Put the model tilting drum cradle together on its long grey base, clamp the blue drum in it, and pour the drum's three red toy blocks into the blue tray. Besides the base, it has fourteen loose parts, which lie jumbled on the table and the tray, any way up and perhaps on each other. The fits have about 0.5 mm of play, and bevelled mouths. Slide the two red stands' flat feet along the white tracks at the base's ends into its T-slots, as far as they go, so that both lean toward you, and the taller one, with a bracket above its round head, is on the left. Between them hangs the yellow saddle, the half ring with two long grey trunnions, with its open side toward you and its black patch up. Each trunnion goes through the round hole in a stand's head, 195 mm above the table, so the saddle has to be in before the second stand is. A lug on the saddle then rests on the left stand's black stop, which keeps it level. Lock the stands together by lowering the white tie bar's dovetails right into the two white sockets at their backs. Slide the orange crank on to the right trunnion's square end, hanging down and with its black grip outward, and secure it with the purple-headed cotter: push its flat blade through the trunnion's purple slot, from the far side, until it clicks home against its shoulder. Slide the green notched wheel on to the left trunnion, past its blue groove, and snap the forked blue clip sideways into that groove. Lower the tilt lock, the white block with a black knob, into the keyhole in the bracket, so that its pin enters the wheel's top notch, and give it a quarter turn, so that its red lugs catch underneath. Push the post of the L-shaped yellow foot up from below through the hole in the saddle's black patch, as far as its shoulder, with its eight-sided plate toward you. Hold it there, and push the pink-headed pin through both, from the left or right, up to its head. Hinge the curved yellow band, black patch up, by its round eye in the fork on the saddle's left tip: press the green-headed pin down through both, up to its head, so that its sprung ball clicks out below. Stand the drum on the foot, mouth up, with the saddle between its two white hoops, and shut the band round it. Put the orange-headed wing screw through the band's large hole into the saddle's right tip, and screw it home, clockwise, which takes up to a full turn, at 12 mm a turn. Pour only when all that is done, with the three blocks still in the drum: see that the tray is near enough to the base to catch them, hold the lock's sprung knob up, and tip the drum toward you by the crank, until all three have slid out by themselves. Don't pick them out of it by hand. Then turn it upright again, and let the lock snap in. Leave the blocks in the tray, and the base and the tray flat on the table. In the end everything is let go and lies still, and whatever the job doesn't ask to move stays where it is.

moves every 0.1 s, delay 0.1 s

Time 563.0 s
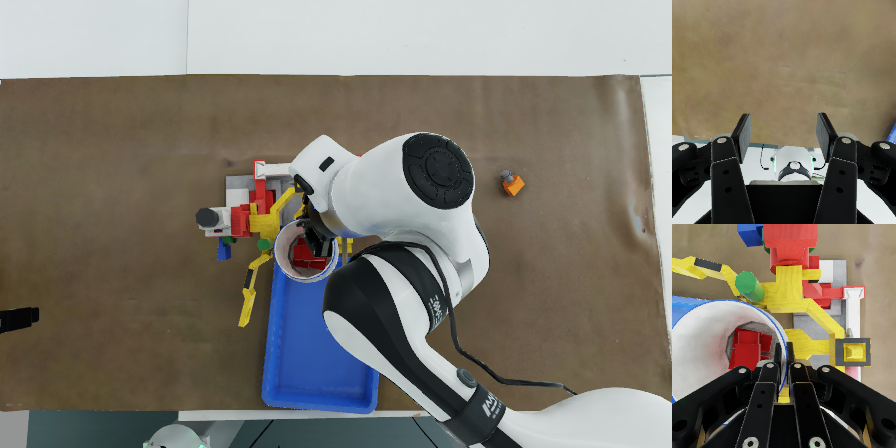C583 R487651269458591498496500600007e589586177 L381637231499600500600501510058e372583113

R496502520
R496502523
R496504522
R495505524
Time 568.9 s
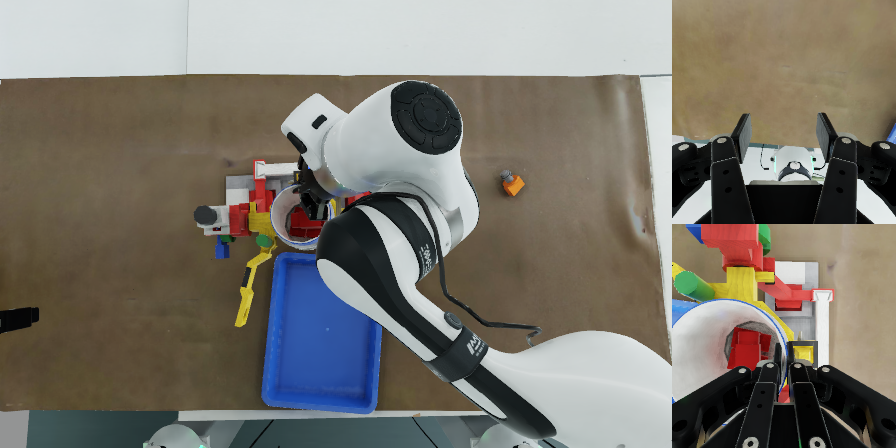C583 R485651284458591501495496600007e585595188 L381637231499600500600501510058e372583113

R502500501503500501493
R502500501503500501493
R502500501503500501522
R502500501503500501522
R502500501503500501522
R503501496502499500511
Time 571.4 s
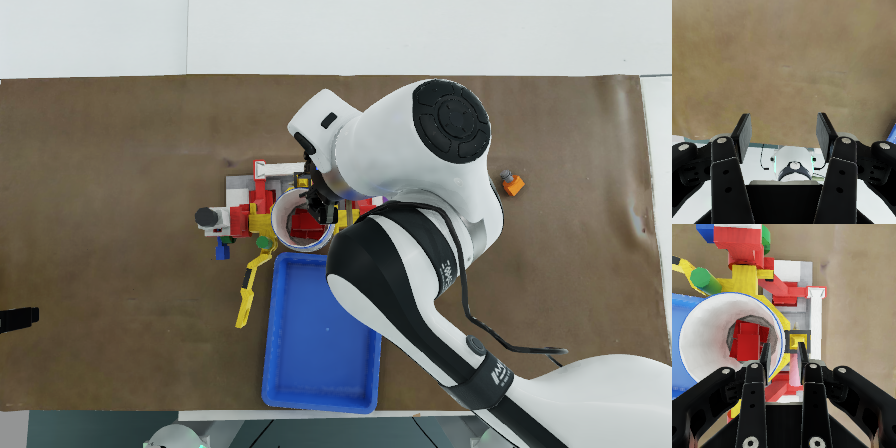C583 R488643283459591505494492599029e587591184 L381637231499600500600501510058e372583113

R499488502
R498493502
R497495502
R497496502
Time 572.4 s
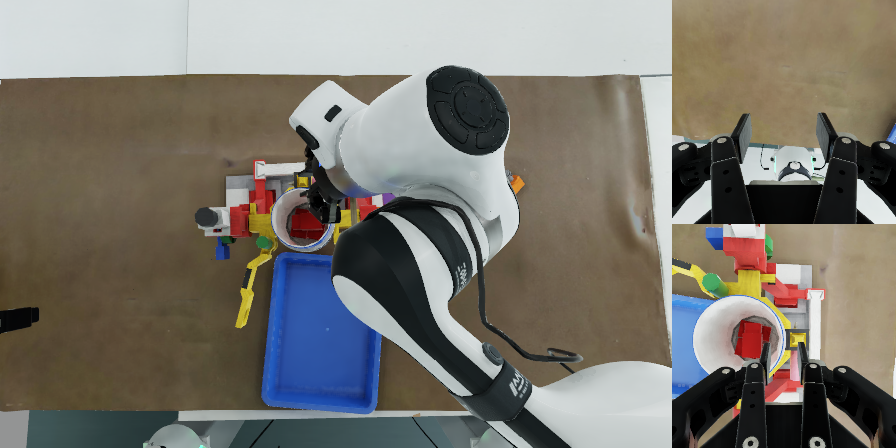C583 R489639283458591505494492600029e588591183 L381637231499600500600501510058e372583113

R497503503
R497503502
R497502501
R497500500
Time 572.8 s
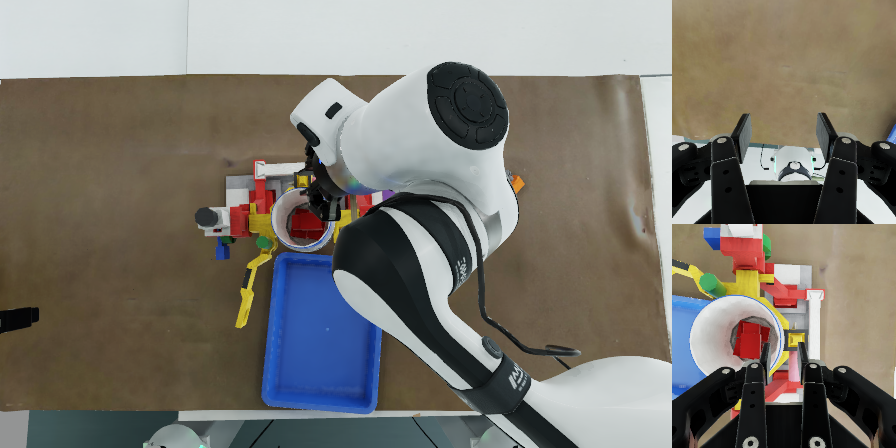C583 R489639284458591504494493600029e587591184 L381637231499600500600501510058e372583113

R498499499
R498499499
hold
hold
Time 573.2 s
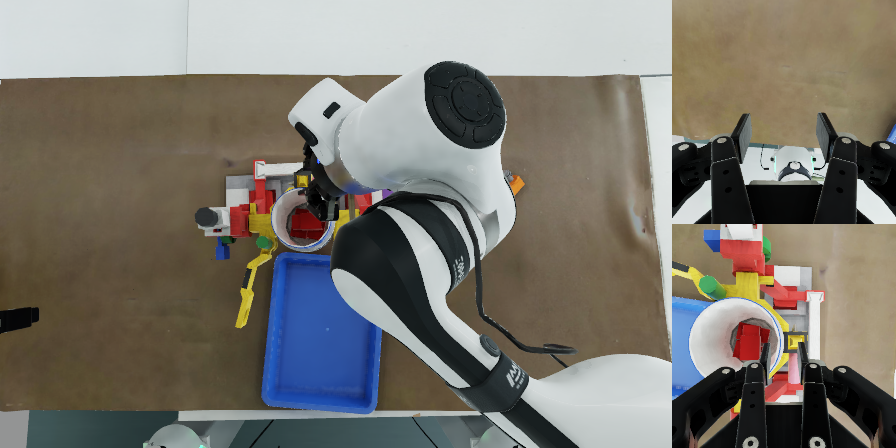C583 R488639284457590504494493600029e587592184 L381637231499600500600501510058e372583113

hold
hold
hold
R502491498499502500471
R504482495499503499471
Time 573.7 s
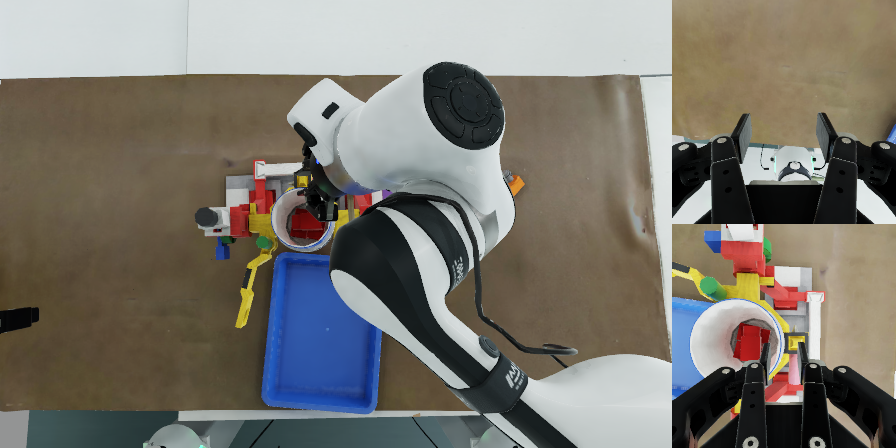C583 R488639283457590504494493600028e587592184 L381637231499600500600501510058e372583113

R497474486497505497473
R491470477496506496488
R477474464495510493500
R468480457495513490500
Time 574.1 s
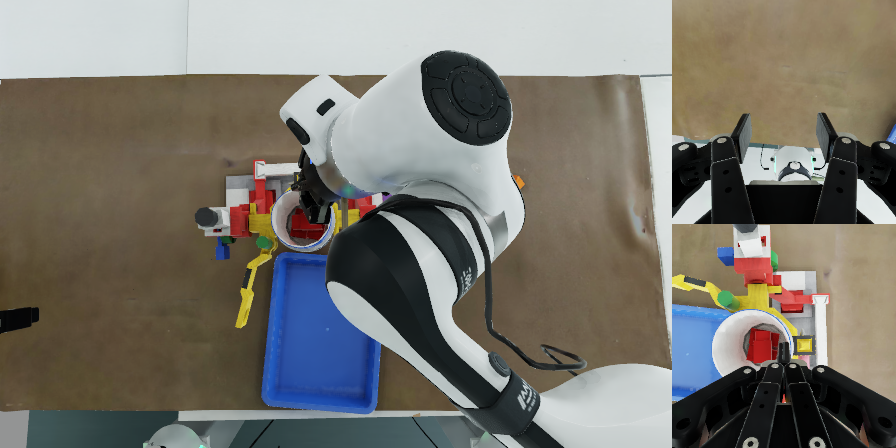C583 R486632279458591501499498600000e585592184 L381637231499600500600501510058e372583113

R460493449495517487500
R454503444496520486500
R452518445498521486500
R452528447499521486500
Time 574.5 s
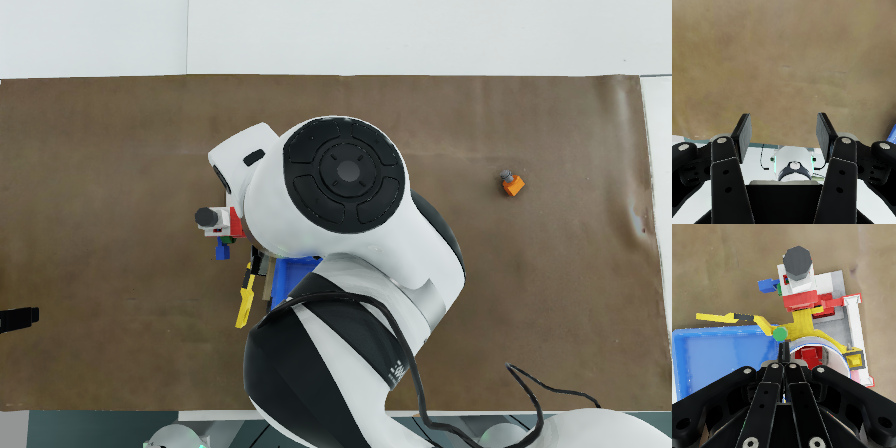C583 R471629260467595500516506598000e578592180 L381637231499600500600501510058e372583113

R458538455501519488500
R462544462502518489500
R472547473504515491500
R478548480505512493500
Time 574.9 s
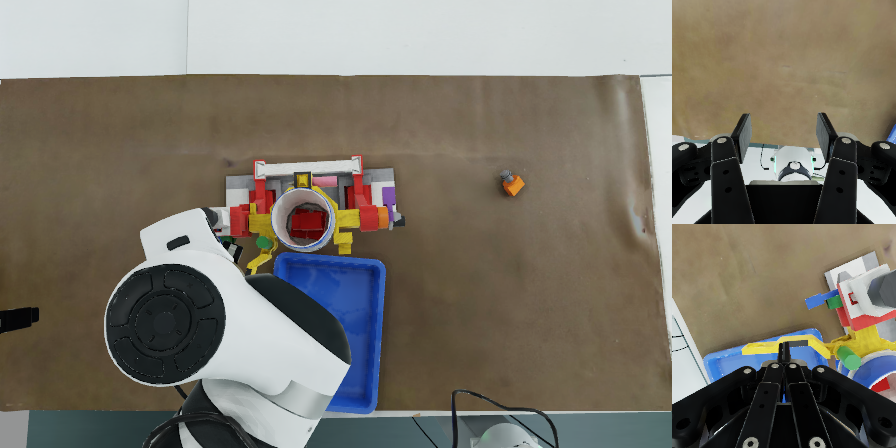C583 R456639242479598502536506593000e569594176 L381637231499600500600501510058e372583113

R487544491505508496500
R495541498506506497500
R502534504506503498500
R505528506506502498500
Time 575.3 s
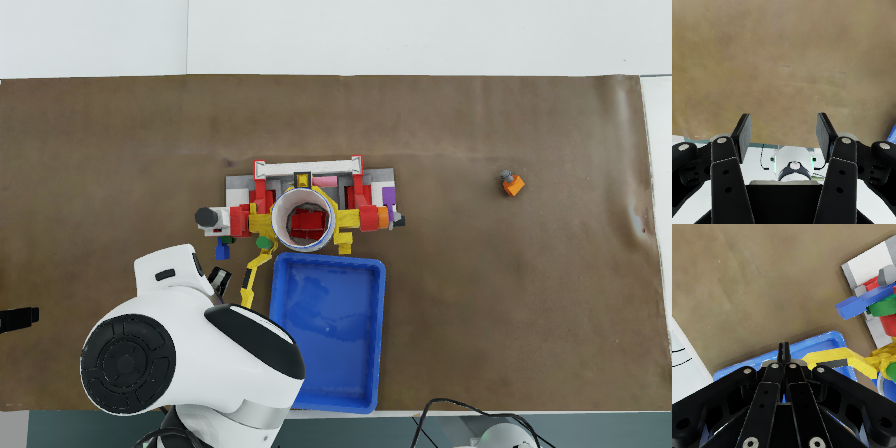C583 R450653236483599503544505589000e565596175 L381637231499600500600501510058e372583113

R506521507505501499500
R506516507505501499500
R506512507505500499500
R506509506505500499500
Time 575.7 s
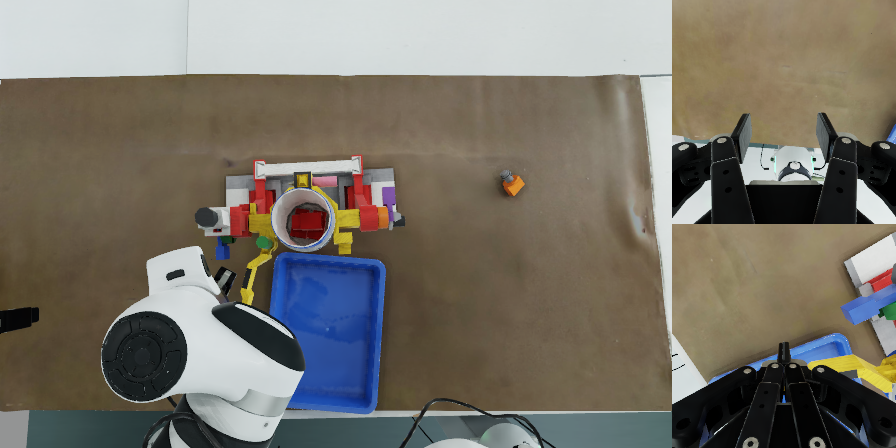C583 R450659236484599503546505589000e565596175 L381637231499600500600501510058e372583113

R506506506505500499500
R505504506505500499500
R505503507505500499500
R505503507506500499500
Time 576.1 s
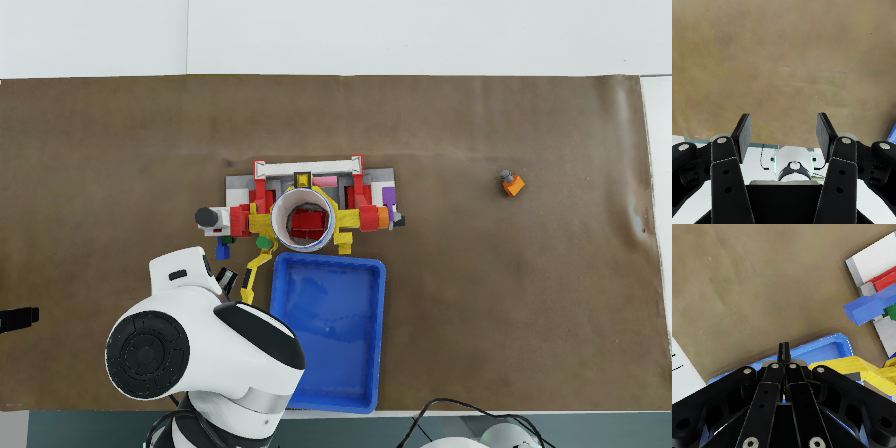C583 R450660236484599503546505589000e565596175 L381637231499600500600501510058e372583113

R505503507506500499500
R505502504504500499500
R506500502
R506498500
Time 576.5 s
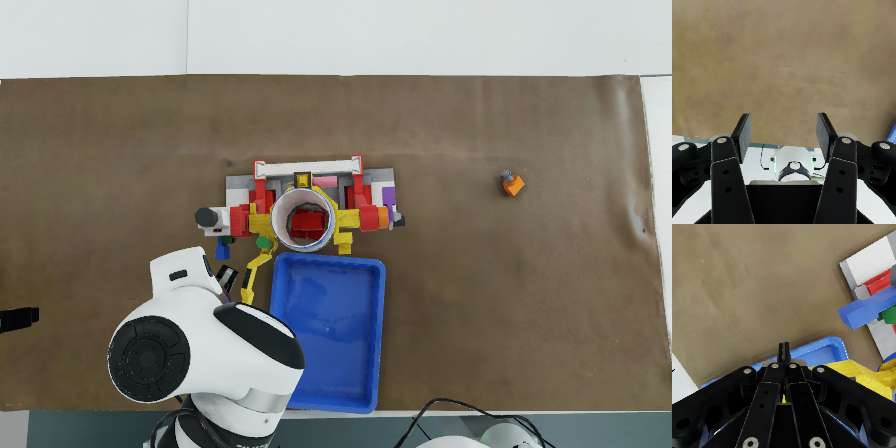C583 R450662238484599507546501589000e565596175 L381637231499600500600501510058e372583113

R505496500
R504496500
R503498500
hold
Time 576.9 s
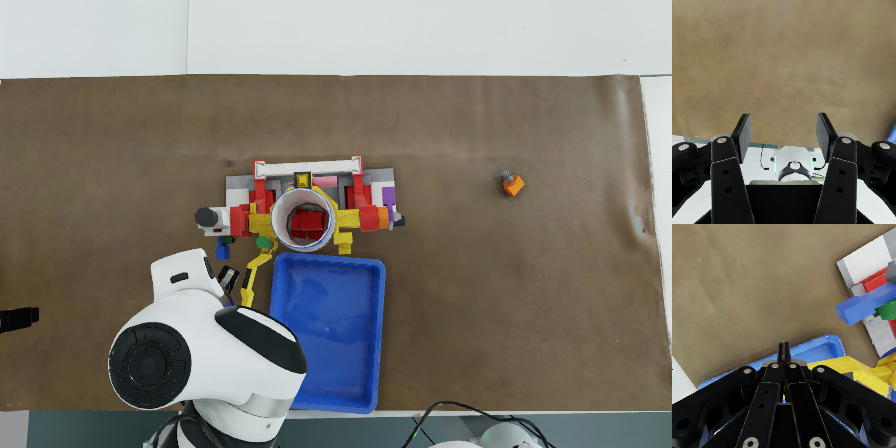C583 R451661238485599508546500589000e566595174 L381637231499600500600501510058e372583113

hold
hold
hold
R498500500
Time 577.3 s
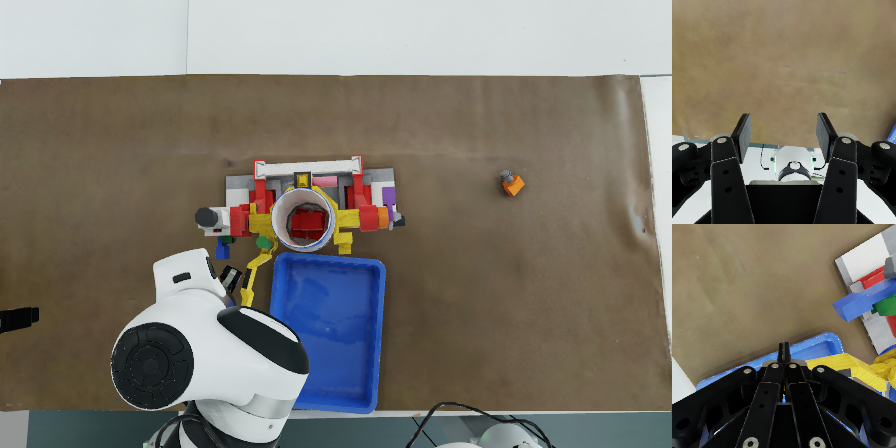C583 R452661238485599508546500589000e566594174 L381637231499600500600501510058e372583113

R498500500
R498500500
R498500500
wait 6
R503500496500494501500
R507500493500488501500
R518501487499479499500
R528501482498472497500
R537499479498467494500
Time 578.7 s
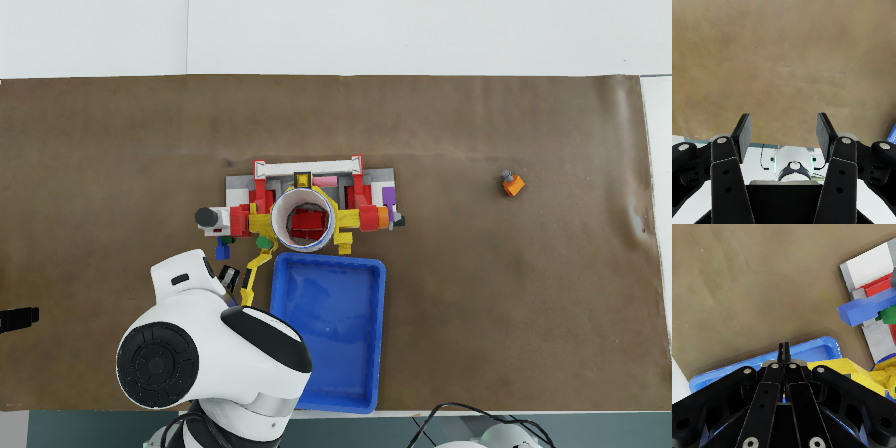C583 R452662237484599507535499594000e567594174 L381637231499600500600501510058e372583113

R542498478497465492500
R545498478497464490500
R545498480497464490500
R544499483498465490500
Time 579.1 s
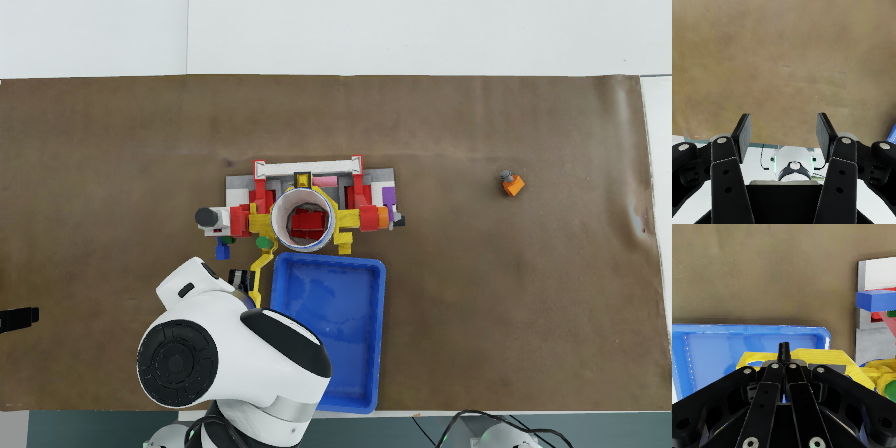C583 R462662234490599503501497600000e572590173 L381637231499600500600501510058e372583113

R544499487498466490500
R544500491499467490500
R544499494501468490500
R543499498502469490500
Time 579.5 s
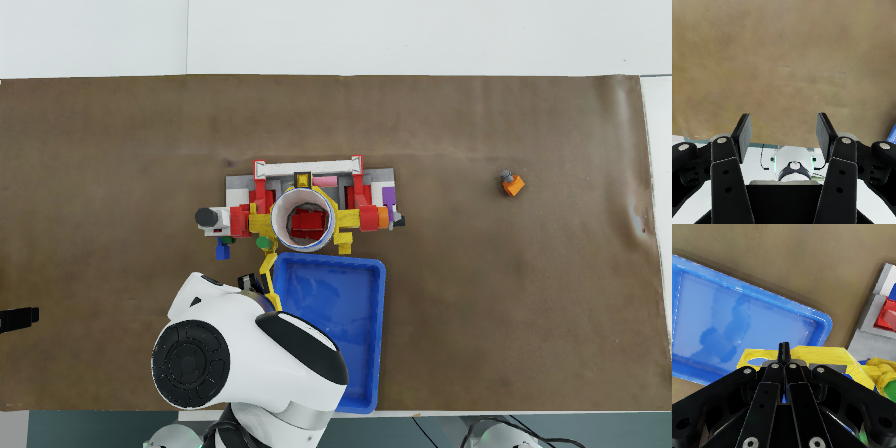C583 R471662233498600501468499595000e575588171 L381637231499600500600501510058e372583113

R543499501504469490500
R542499504505469490500
R541499506505470491500
R539498509506471491500
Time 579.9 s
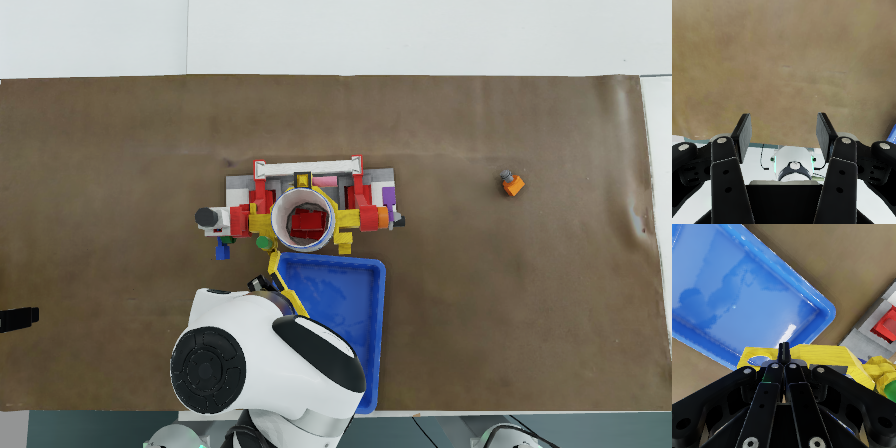C583 R480662234505600505441499581000e579585168 L381637231499600500600501510058e372583113

R536498512506471492500
R533499514507472494500
R531499514507473494500
R530499515507473495500
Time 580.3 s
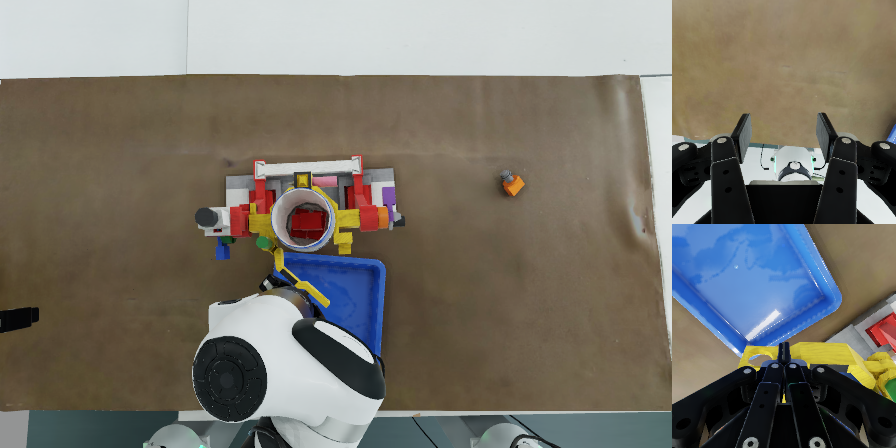C583 R488663238509599511422500562000e582582165 L381637231499600500600501510058e372583113

R529498516507474495500
R527498517506474496500
R526498518506475496500
R524497518504475497500
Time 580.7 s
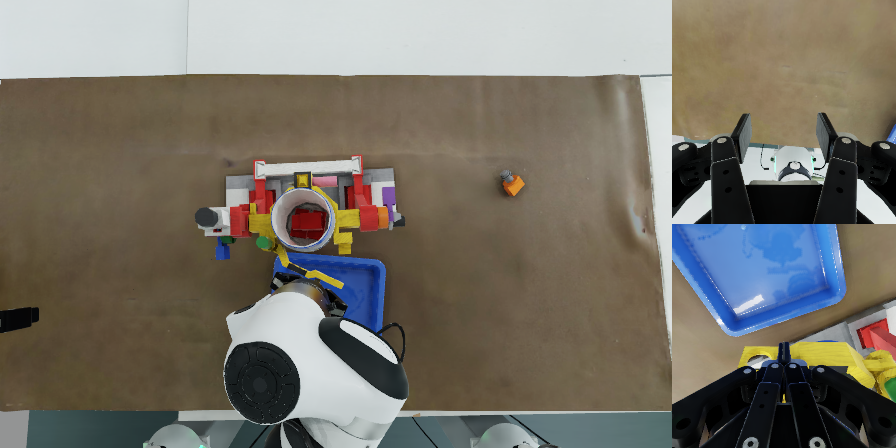C583 R493663244507598519409499541000e585580162 L381637231499600500600501510058e372583113

R523497519503476498500
R521497519502477498500
R519497518502477499500
R516497517501478499500
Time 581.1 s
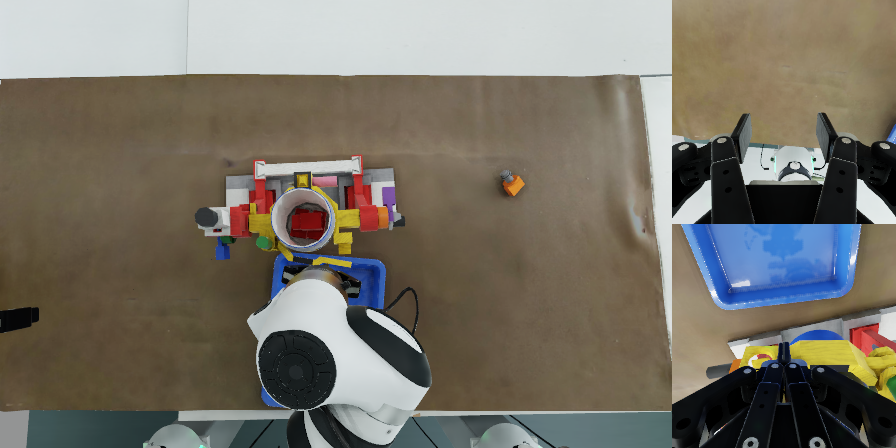C583 R497663251504597523402500518000e587579161 L381637231499600500600501510058e372583113

R515497515500479500500
R512497511499482500500
R511497509499485500500
R509497506499488500500
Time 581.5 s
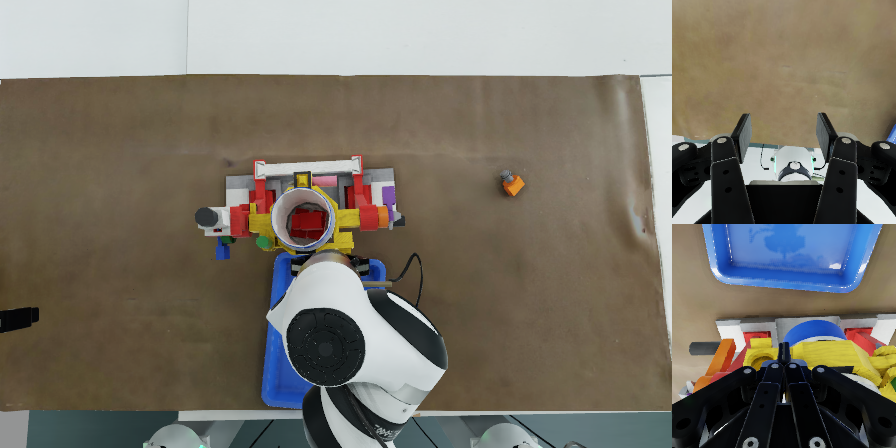C583 R499663256500597525400501498000e588579161 L381637231499600500600501510058e372583113

R508497507499490501500
R508497508499492501500
R508497509500493502500
R508497508500495502500
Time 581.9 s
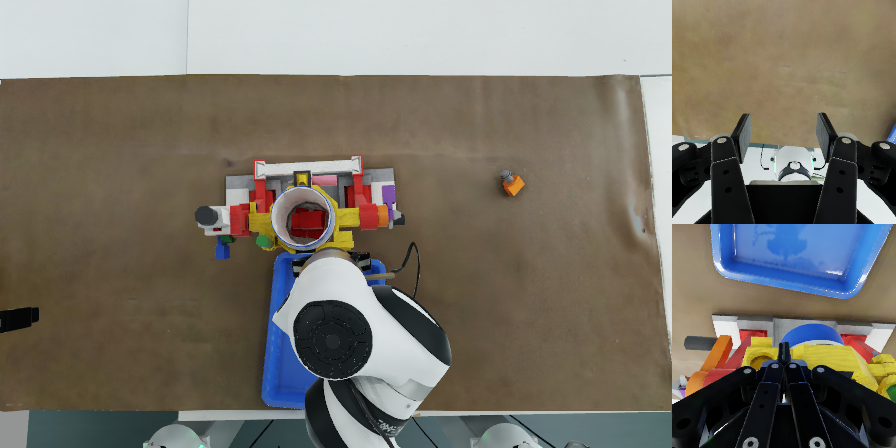C583 R500663257499597523401501490000e588579161 L381637231499600500600501510058e372583113

R508497508500497502500
R508497508501498502500
R508497508
R508497508
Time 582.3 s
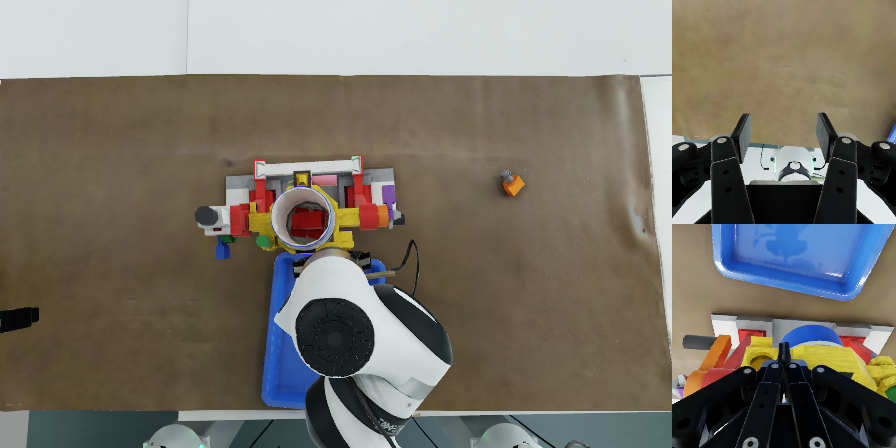C583 R500663257499597523401501488000e588579161 L381637231499600500600501510058e372583113

R508496508
R508496508
R508496508
R508496508
R508494503
R509492497
R509490492
R510487487
R511484483
R512482479
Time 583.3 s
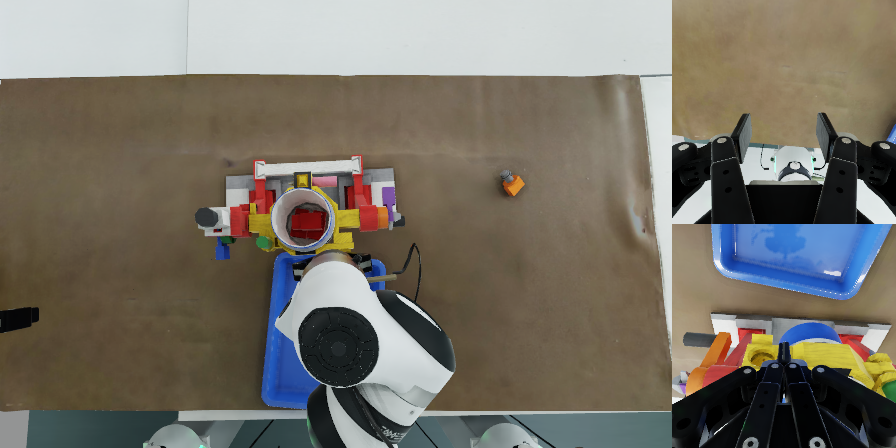C583 R500662255498597524401501488000e589578159 L381637231499600500600501510058e372583113

R516477477498501500500
R520473476497504500500
R531475484496511499500
R540479493495517499500
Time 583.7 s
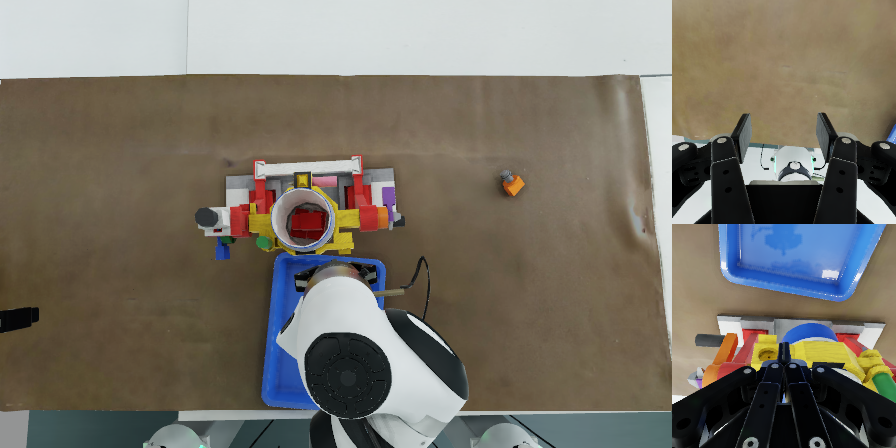C583 R502656251498597524400500491000e590577154 L381637231499600500600501510058e372583113

R553487506494527499500
R560492514493533500500
R565498520492538501500
R566500522492541502500
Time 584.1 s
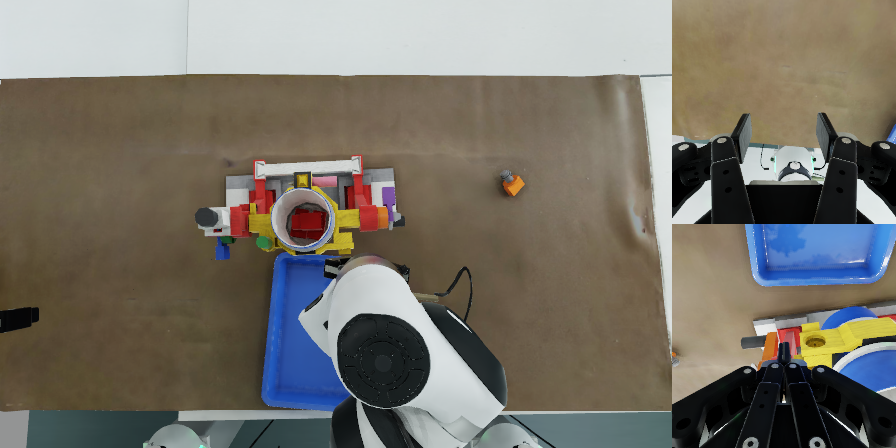C583 R516653254505598521401502517000e593576151 L381637231499600500600501510058e372583113

R562502522493540503500
R557504521493539504500
R553508520493538504500
R551511521493538505500
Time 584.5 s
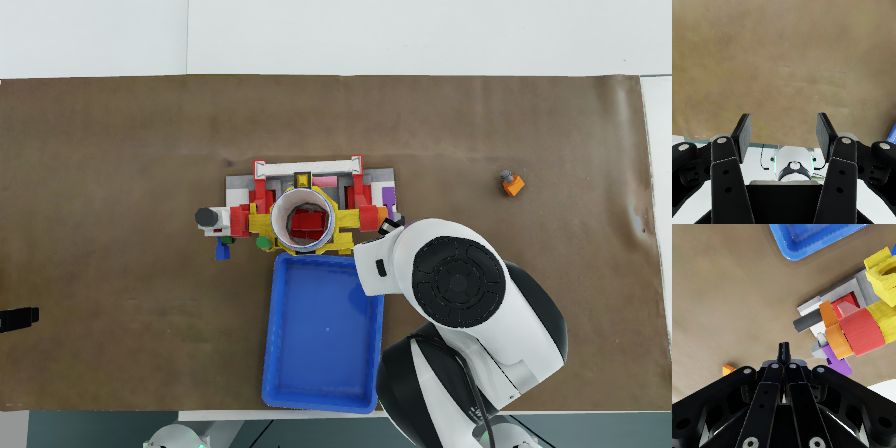C583 R537654263512598514416502555000e595576153 L381637231499600500600501510058e372583113

R554517525494541506500
R559521529494545508500
R563525532495548509500
R564528534496549510500
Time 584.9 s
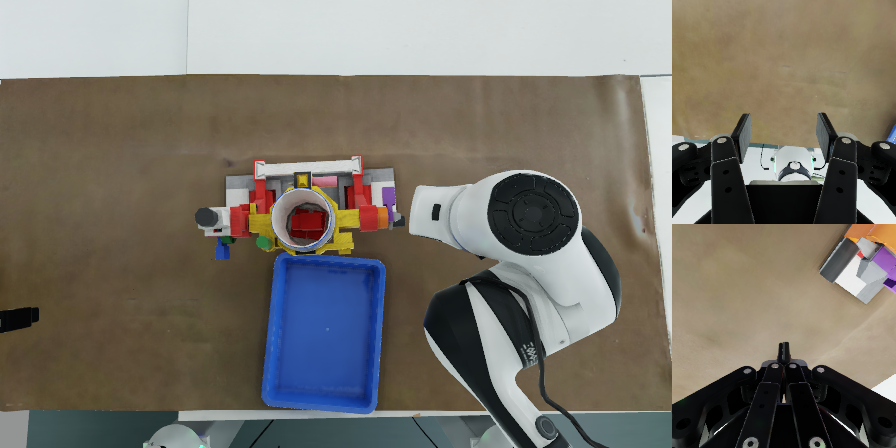C583 R556659270513599507447501585000e597576157 L381637231499600500600501510058e372583113

R563531536498549510500
R561533537499549511500
R558536537500549511500
R558538537501549512500
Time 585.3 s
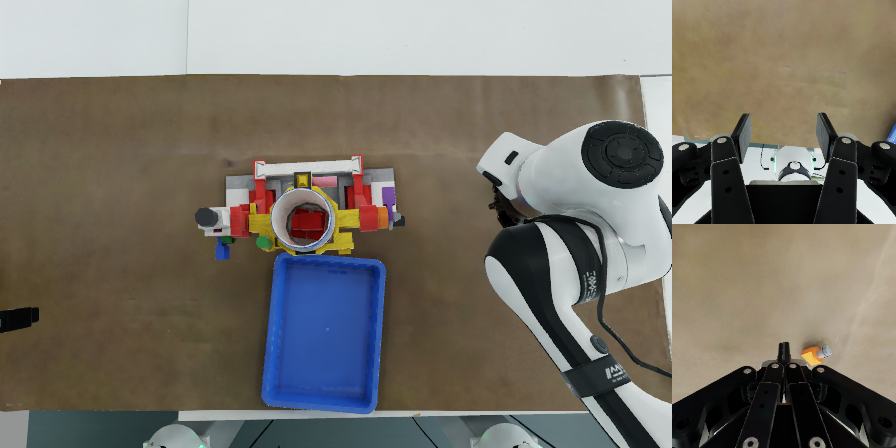C583 R579669280507600502496499600000e601578164 L381637231499600500600501510058e372583113

R553539536502546512500
R549539534502543511500
R541537530502538510500
R534535526502533509500
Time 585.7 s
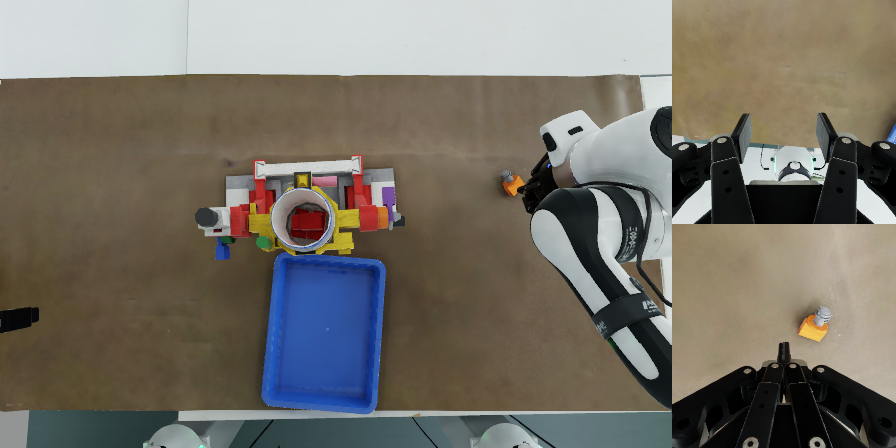C583 R598680289500600503542497591000e606581172 L381637231499600500600501510058e372583113

R523531522502525508500
R516529518502520507500
R508525514501513506500
R503523511500509505500
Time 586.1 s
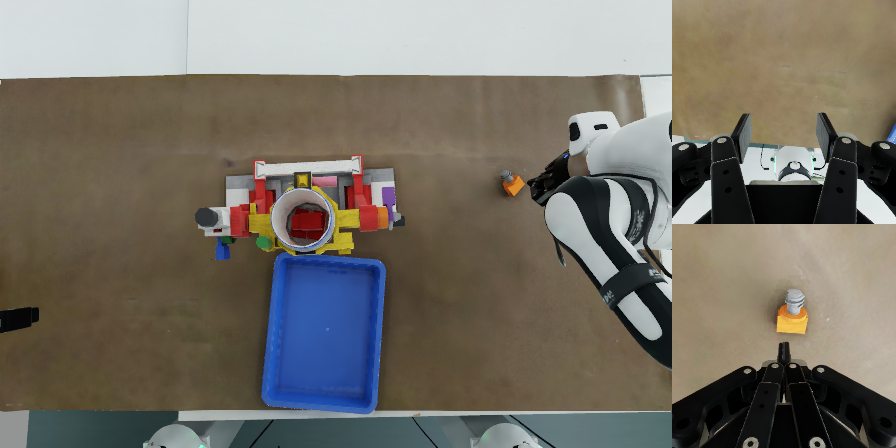C583 R607690295496600506564498577000e608584178 L381637231499600500600501510058e372583113

R500518508500506504500
R499514506500504503500
R498511505500503503500
R498509505500503503500
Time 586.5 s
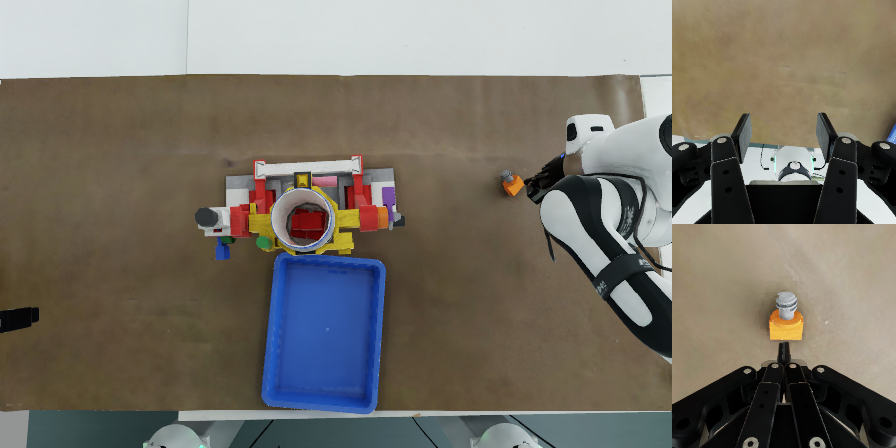C583 R607696296495600507567499574000e609586181 L381637231499600500600501510058e372583113

R498507504500503503500
R498505504500502503500
R498504503500502503500
R498503503500502503500
